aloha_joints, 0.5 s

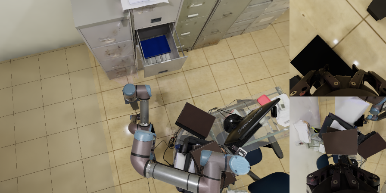R joints 65 -97 68 -82 -95 -28, 480 -413 1335, 28 -24 -93, -1 97 -25, 1. L joints -14 33 81 -206 -89 -60, 62 -24 83, 2 -4 -100, 69 72 -2, 87. Camera 39 -107 2306, 6 23 -97, 97 -26 0
[-0.249, 0.578, 1.414, -3.596, -1.552, -1.044, 0.99, 1.132, -1.692, 1.189, -1.424, -1.665, -0.490, 0.01]

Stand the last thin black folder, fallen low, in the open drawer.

[-0.370, 0.712, 1.334, -3.686, -1.542, -0.438, 1.00, 1.132, -1.692, 1.189, -1.424, -1.665, -0.490, 0.00]
